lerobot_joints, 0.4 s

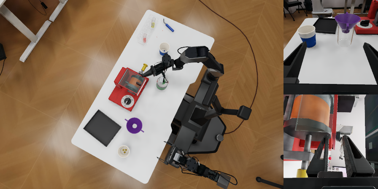R joints 26 125 -51 -71 27 -94, 437 -36 155, 59 80 -8, 5 7 100, 22. L joints 1 -2 -1 3 -1 1, 120 336 168, 100 1 -4, 1 -100 -4, 95. Camera 254 331 1357, 11 -20 -97, -89 -46 -1
{"right_j1.pos": 26.5, "right_j2.pos": 125.3, "right_j3.pos": -50.9, "right_j4.pos": -71.3, "right_j5.pos": 26.6, "right_j6.pos": -94.0, "right_grip.pos": 23, "left_j1.pos": 1.1, "left_j2.pos": -1.6, "left_j3.pos": -1.4, "left_j4.pos": 3.1, "left_j5.pos": -0.8, "left_j6.pos": 1.1, "left_grip.pos": 100}

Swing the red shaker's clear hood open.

{"right_j1.pos": 27.5, "right_j2.pos": 126.2, "right_j3.pos": -54.5, "right_j4.pos": -69.9, "right_j5.pos": 25.6, "right_j6.pos": -89.9, "right_grip.pos": 22, "left_j1.pos": 1.1, "left_j2.pos": -1.6, "left_j3.pos": -1.4, "left_j4.pos": 3.1, "left_j5.pos": -0.8, "left_j6.pos": 1.1, "left_grip.pos": 100}
